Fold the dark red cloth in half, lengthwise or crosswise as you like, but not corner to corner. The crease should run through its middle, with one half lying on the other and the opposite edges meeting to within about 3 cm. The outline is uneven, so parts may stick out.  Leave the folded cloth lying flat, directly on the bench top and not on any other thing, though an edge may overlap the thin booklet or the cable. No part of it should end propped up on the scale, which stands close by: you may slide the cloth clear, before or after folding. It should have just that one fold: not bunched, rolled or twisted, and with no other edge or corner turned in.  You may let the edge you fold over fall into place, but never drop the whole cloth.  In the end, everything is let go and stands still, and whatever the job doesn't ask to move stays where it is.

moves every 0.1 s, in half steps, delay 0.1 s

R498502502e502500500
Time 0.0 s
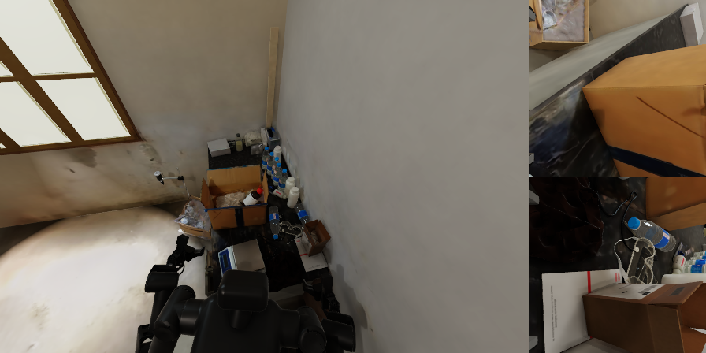C548 R568783327484559579598503518107e550749204 L411782373529557577593502464107e396772254

R494508509502500498500e504500501
R486516519505500495500e508498500
R475524526507500494500e512496499
R461532527509500494500e516494499
R445536528509498494500e518492498
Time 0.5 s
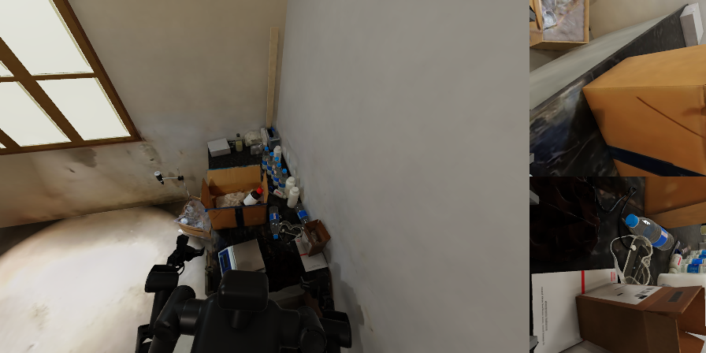C548 R565786331488555582599497516107e552749204 L411782373529557577593502464107e396772254

R429540521510498498500e520492500
R415538514512498497500e520490498
R402540501510498500500e522488497
R391532489511498504500e522486497
R386526473509498506500e522484495
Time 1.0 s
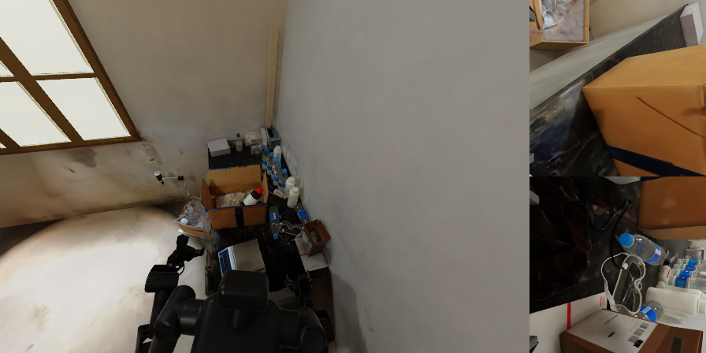C548 R546794336491545589598491515107e557747204 L411782373529557577593502464107e396772254

R383518460509498506500e520484496
R387510451508498509500e520484496
R396504443504498511500e518484496
R410498442504498511500e516484497
R427494446504498511500e512486497
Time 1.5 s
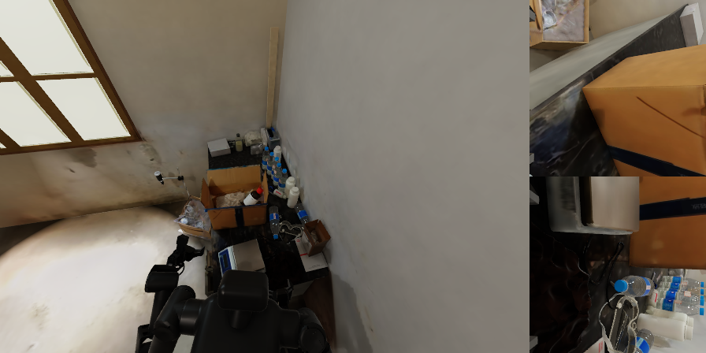C548 R520795326489536592599495514107e562743203 L411782373529557577593502464107e396772254

R446494458502498508500e510490498
R468498474499500506500e506494499
R487498488e502498500
R497500495
hold
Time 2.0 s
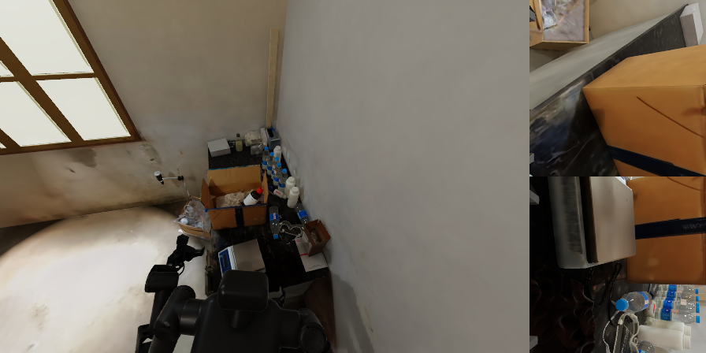C548 R511794319487534593599500514107e564741203 L411782373529557577593502464107e396772254

hold
hold
R501506506500506500460
R503512512500510500460
R501512516500512500460
R503510514500510498467
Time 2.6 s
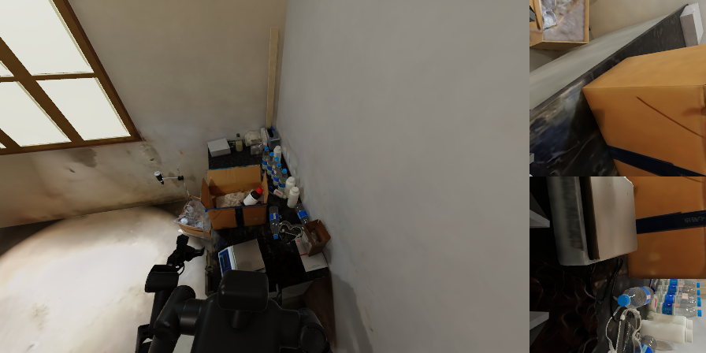C548 R511796320491535593600501509071e561743203 L411782373529557577593502464107e396772254

R503508512500510500479
R503508512500510500490
R500508510502506500500
R499508506
R501508504
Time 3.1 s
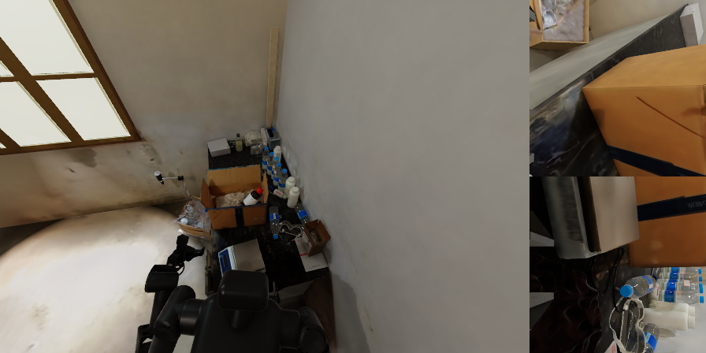C548 R512798322498535594600500502045e556746203 L411782373529557577593502464107e396772254

R501508506500502500500
R501508506
R501508506
R501510504500502500500
R503508505e506512511
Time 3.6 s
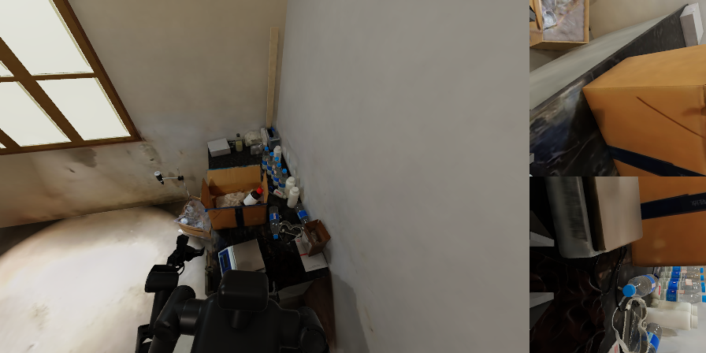C548 R512800323499535594600500501045e555748204 L411782373529557577593502464107e396772254

R501508506500504500500e511512512
R499508506
R499510504
R501508504
R500504502
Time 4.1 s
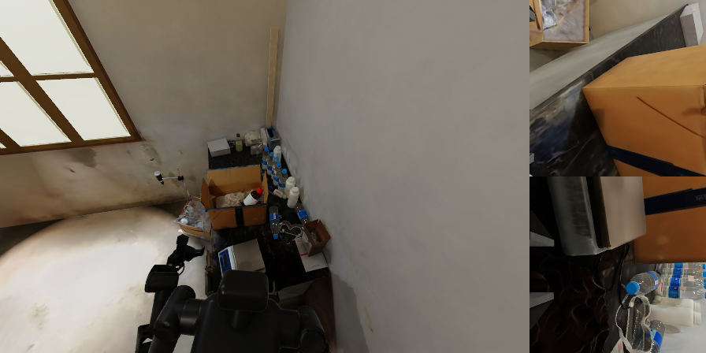C548 R512802324501535594600500499045e556750206 L411782373529557577593502464107e396772254

hold
hold
hold
hold
R500500502500500500460
R500500502500500500460
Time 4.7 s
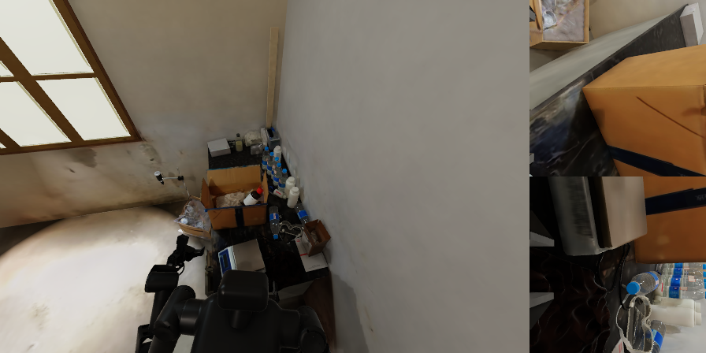C548 R512803324501535594600500499038e556750206 L411782373529557577593502464107e396772254

R500500502500500500469
R500500500500500500488
R500500500500500500490
R500500500500500500490
R500500500500500500490
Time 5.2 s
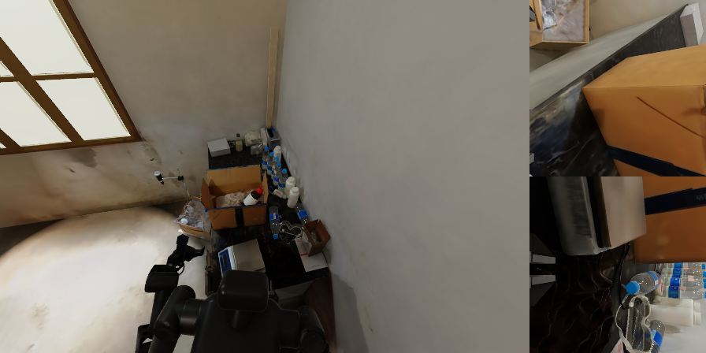C548 R512803324501535594600500499011e556750206 L411782373529557577593502464107e396772254

hold
hold
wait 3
R503490503493500508490
R508480507488502513490
R509470506487502515490
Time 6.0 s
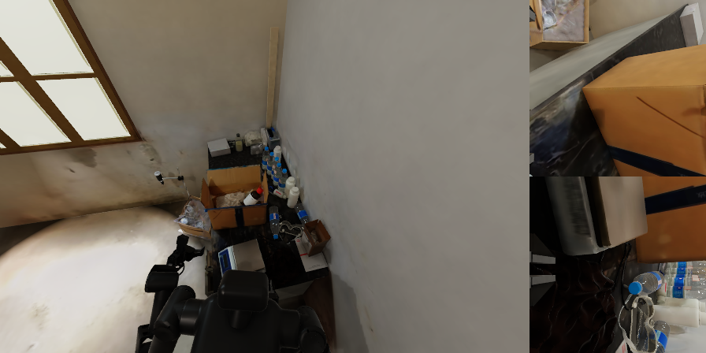C548 R513802324500538593600504499011e556750205 L411782373529557577593502464107e396772254

R508474507488500513490
R508474510488504513490
R507474513487506515490
R508470517487508517490
R507480513492506510490e502510508
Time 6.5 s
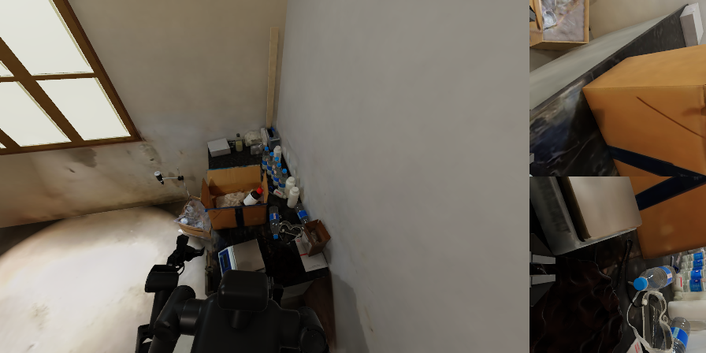C548 R514796327496550587598517495011e554748204 L411782373529557577593502464107e396772254

R505480515492508510490e499518513
R502480520489512515490
R505474525491514516490
R507478525489516517490e478534523
R509478525488518519490e482540530
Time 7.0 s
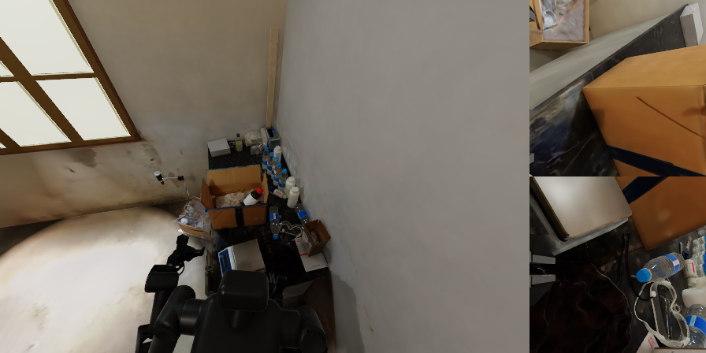C548 R514793330497559581594529482011e548753207 L411782373529557577593502464107e396772254

R507478525493514514490
R512480526493516516490
R510482527490520521490e469536535
R513484522495516513491e499530533
R511486522495514515491
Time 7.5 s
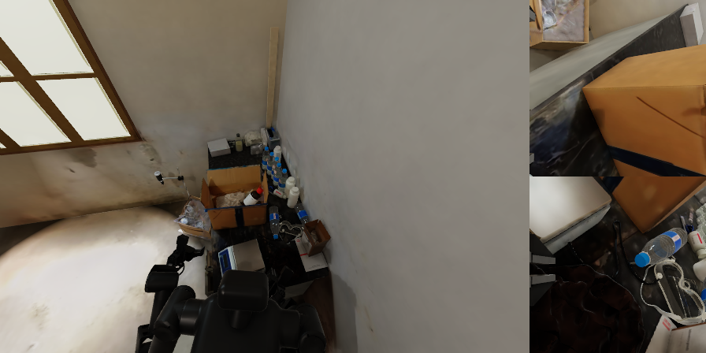C548 R516788335498566575584542465011e540762214 L411782373529557577593502464107e396772254

R511490522491520522491
R512490520495516513490e498524531
R514490519495516515491e519524533
R511490522492518522491
R512492518495514515491
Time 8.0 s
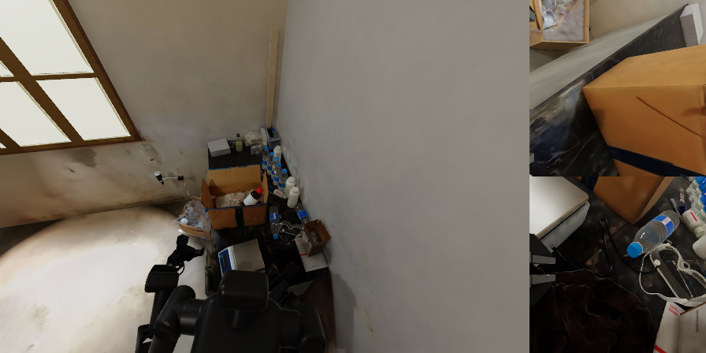C548 R518786340496571570569552451011e538767221 L411782373529557577593502464107e396772254

R514492516496516517491e513514522
R518494517493522524491e518516525
R516492519496522528491
R520492518496522528491
R516498509497514515491e525508513
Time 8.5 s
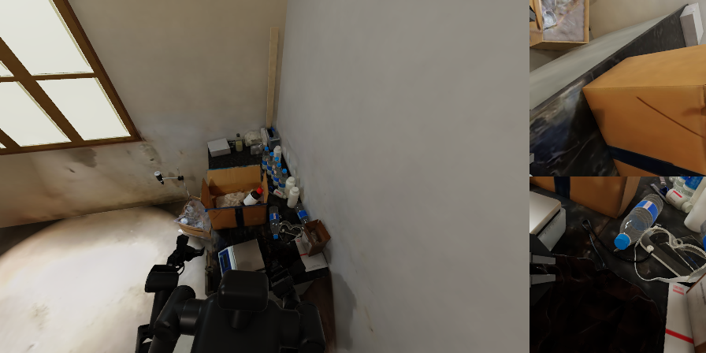C548 R521784344492573567547562437011e536771227 L411782373529557577593502464107e396772254

R516498509499512516491e542504507
R511498506497514523491
R516498507497514517491
R515500505499512516491e533500501
R515500505500512518491e551498499
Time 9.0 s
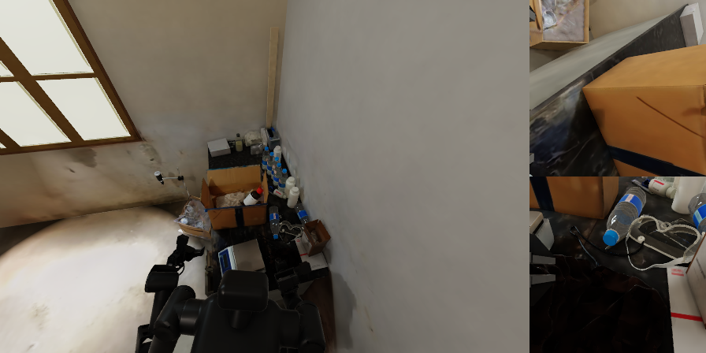C548 R525783346488573567526568431011e539772228 L411782373529557577593502464107e396772254

R513500503499508516491
R509500502501506512491
R513502501500506510491e538494496
R510504498499506513491e553492497
R510502498500504510491
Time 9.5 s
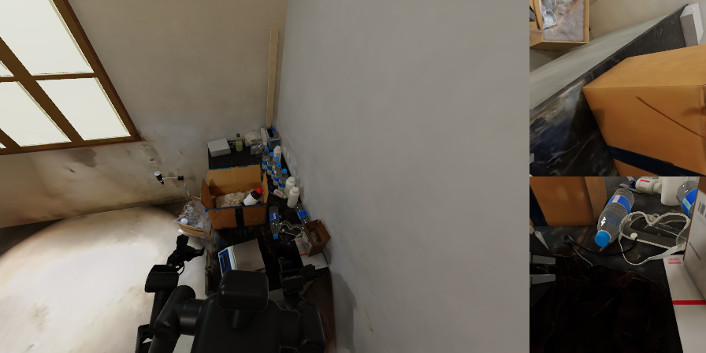C548 R528783347483571569511571430010e547771228 L411782373529557577593502464107e396772254

R508500500501504512491
R512502499501506512491e538490496
R510502500500506508491e547488498
R505504497499502506491
R503500497502502510491
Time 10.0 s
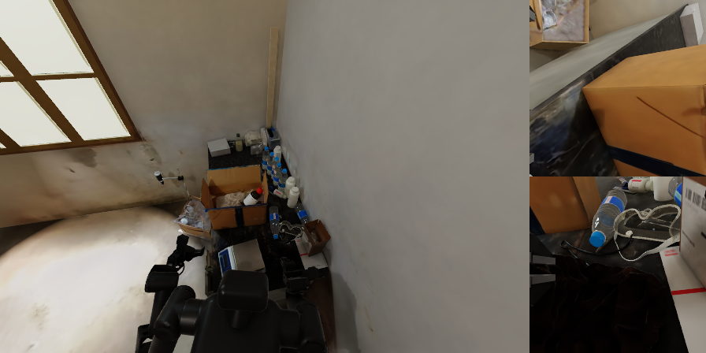C548 R530783347479568570501572430010e556769227 L411782373529557577593502464107e396772254

R512502497500504510491
R512504497500504510491e527488494
R512502499500504510491e531486493
R511504496500502508491
R512502497502502508491
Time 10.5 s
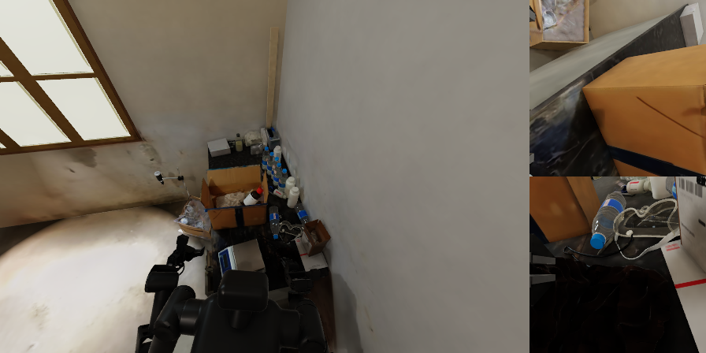C548 R532784347474565571491572431010e560766225 L411782373529557577593502464107e396772254

R507504496
R503502497
hold
hold
R512504497501502512491
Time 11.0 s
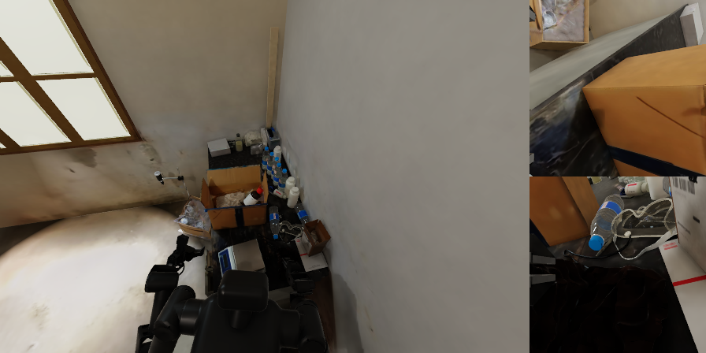C548 R533784347472564572489572432010e561765223 L411782373529557577593502464107e396772254

R522508497503504524491
R528510496502504518491
R527512494500502518491
R526512497503500524491
R528514496502502520491
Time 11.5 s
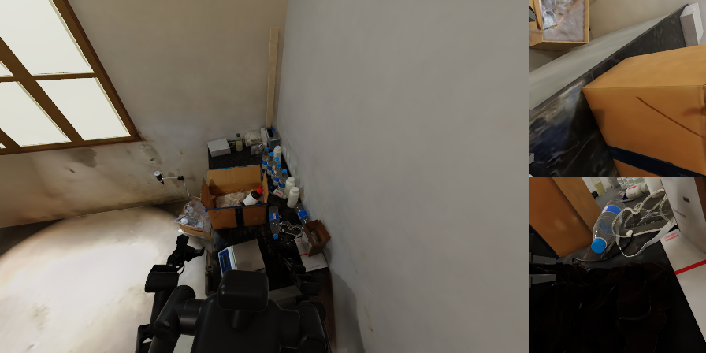C548 R537785346461555574474570434010e562762220 L411782373529557577593502464107e396772254

R528516496502502518491
R526516497503502524491e519486494
R528520496501502522491e520488496
R525522495500500518491
R522520497502500520491
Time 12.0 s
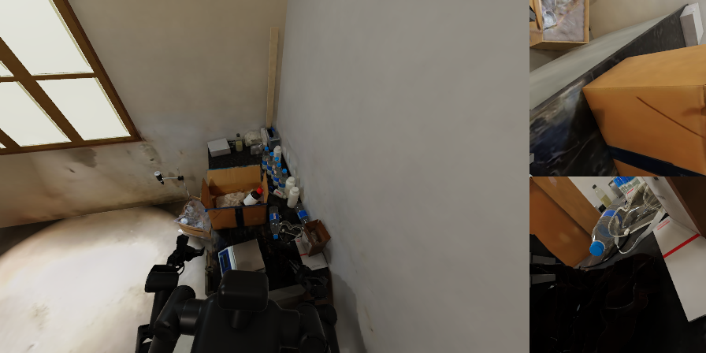C548 R542788346451544575459565436010e565759218 L411782373529557577593502464107e396772254

R520520498502502518491
R516514499503502512491
R512512499503500512491
R513514501501500514491
R513516501501500512491e486516511
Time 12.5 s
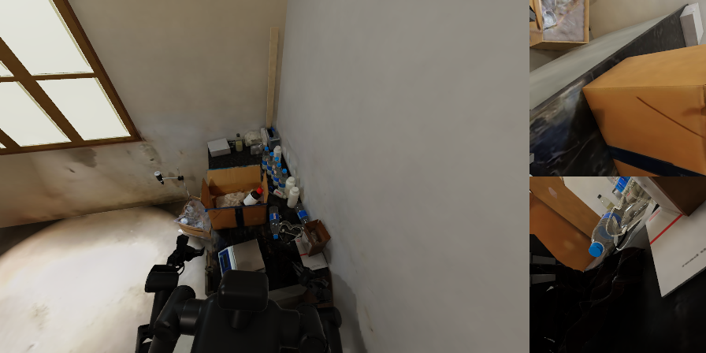C548 R546792345445534576449559437010e566759219 L411782373529557577593502464107e396772254

R508514500502500510491e482516510
R509510502503502512491
R508510500502500510491
R504508501
R502508502501500506491
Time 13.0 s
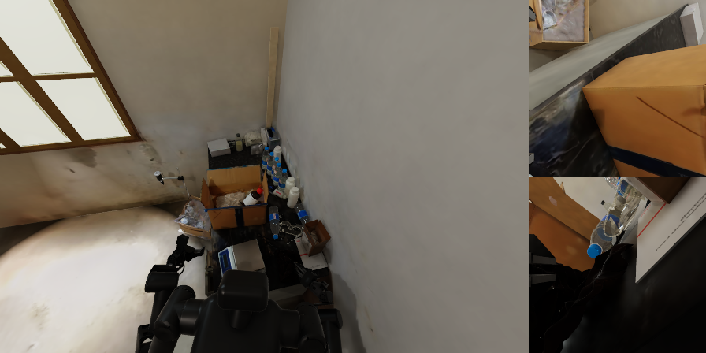C548 R548795345442528577444555438010e564762221 L411782373529557577593502464107e396772254

R500506500502500508491
R502510500499500506491e487510507
R502508502501500506491e486512509
R505506503502502508491
R504508501502500508491
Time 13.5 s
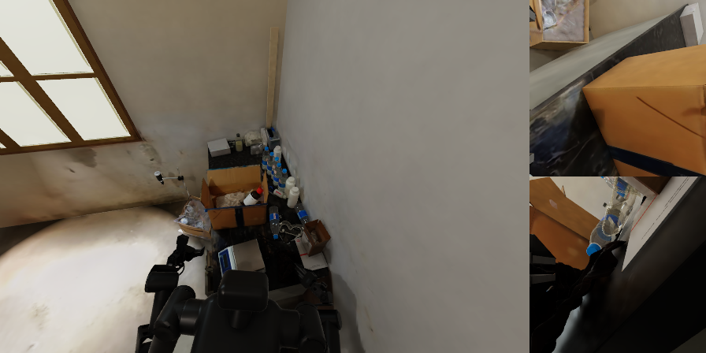C548 R549797344441524577441553439010e563763222 L411782373529557577593502464107e396772254

R502508500501500506491
R502510500499500506491
R500508500500500508491
R500510500502498508491
R500508500501498506491
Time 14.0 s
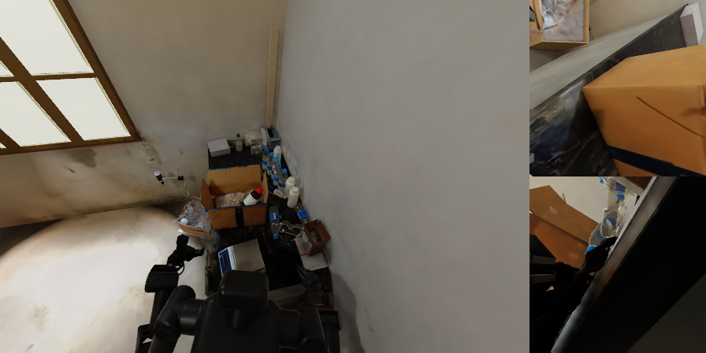C548 R550799344440519578437549439010e563765224 L411782373529557577593502464107e396772254

R500506502
Re491506504
Re490506502
hold
hold
